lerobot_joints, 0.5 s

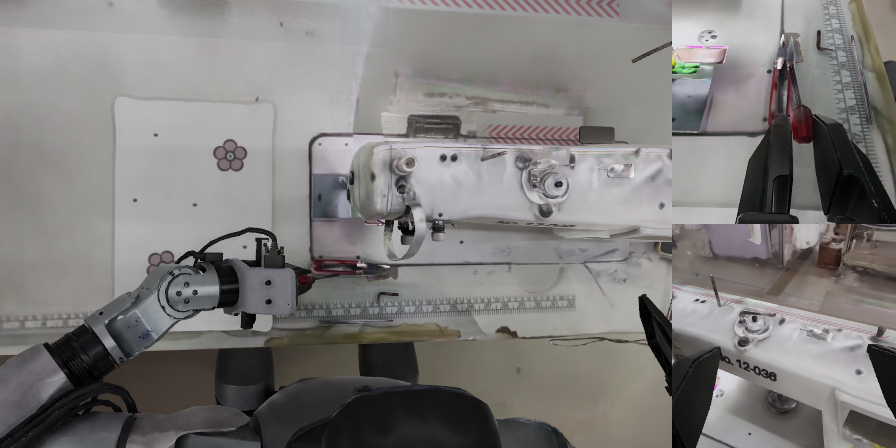R joints 26 -64 -110 -24 79 80 54, 170 -272 308, 87 41 -28, 41 -91 -3, 82. L joints -13 85 -35 -42 -41 6 -32, 140 47 49, 3 -85 -52, -100 -3 -1, 12. Camera 207 118 752, 1 -15 -99, 5 -99 15
{"right_j1.pos": 25.8, "right_j2.pos": -63.9, "right_j3.pos": -110.3, "right_j4.pos": -24.0, "right_j5.pos": 78.9, "right_j6.pos": 80.4, "right_j7.pos": 54.0, "right_grip.pos": 100, "left_j1.pos": -13.0, "left_j2.pos": 85.1, "left_j3.pos": -34.6, "left_j4.pos": -41.5, "left_j5.pos": -41.0, "left_j6.pos": 5.7, "left_j7.pos": -32.2, "left_grip.pos": 15}

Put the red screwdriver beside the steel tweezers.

{"right_j1.pos": 25.8, "right_j2.pos": -63.9, "right_j3.pos": -110.3, "right_j4.pos": -24.0, "right_j5.pos": 78.9, "right_j6.pos": 80.4, "right_j7.pos": 54.0, "right_grip.pos": 100, "left_j1.pos": -15.8, "left_j2.pos": 75.3, "left_j3.pos": -42.8, "left_j4.pos": -46.5, "left_j5.pos": -32.7, "left_j6.pos": 17.1, "left_j7.pos": -26.6, "left_grip.pos": 0}
